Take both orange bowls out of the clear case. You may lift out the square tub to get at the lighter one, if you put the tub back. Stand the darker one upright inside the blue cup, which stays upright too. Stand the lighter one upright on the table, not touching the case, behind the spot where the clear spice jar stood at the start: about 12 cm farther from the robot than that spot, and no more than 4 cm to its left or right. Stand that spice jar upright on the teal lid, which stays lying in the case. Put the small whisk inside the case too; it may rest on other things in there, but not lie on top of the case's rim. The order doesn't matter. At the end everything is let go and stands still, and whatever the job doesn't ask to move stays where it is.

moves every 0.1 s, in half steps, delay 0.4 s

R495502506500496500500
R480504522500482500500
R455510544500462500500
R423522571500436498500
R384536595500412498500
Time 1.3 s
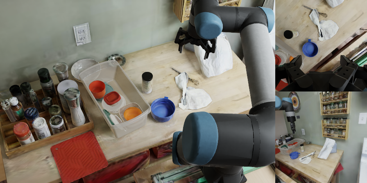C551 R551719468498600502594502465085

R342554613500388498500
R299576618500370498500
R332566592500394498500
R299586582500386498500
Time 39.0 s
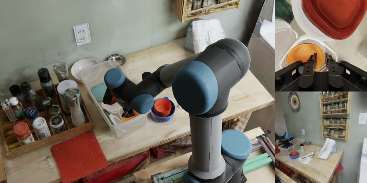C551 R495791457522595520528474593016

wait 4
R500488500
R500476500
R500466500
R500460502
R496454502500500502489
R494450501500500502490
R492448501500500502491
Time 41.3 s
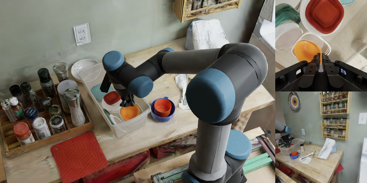C551 R493775456520597510529484594004

R495444506473504509496
R495448506475502508496
R495446506475502510496
R495446506473502509496
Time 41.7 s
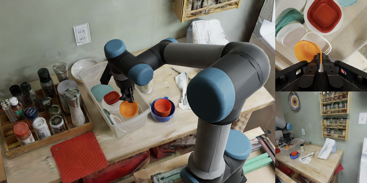C551 R493770456517598499530496595004

R495444506473504509496
R495448506475504508496
R498460504481502506496
R498472504487502505496
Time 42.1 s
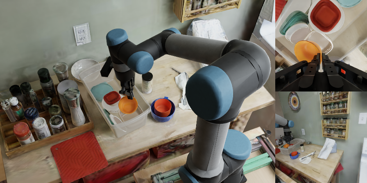C551 R492764457514598488531508595004

R500482504494500503496
R500490504
R500492504
R500494502
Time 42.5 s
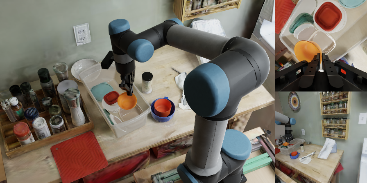C551 R492759457511597477532518593004

R500494502
R500496502
hold
hold
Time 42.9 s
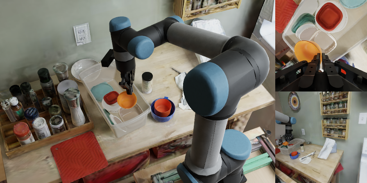C551 R492758457510596475531520593004

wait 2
R500500504500504500496
R499502514502514500496
R499504532502528502496
R498506556504546502496
R500508580504564504496
R504510603503582506496
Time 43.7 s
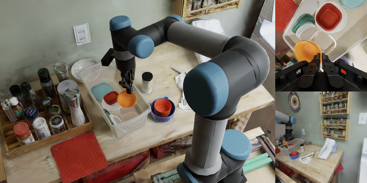C551 R492757457510596475531521593004

R508512623503596508496
R516512640501608508496
R523512653499616510496
R532510662497622512496
